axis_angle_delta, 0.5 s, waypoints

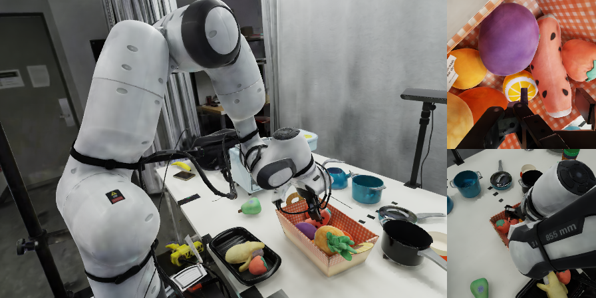R 590 80 105, 39 4 -92, 67 68 32, 56. Camera 34 -410 614, 41 85 -33, 87 -47 -13

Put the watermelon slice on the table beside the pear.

position: 2.2 0.1 -2.8; rotation: -0.54 -0.84 0.03 1.5; gripper: 5.6
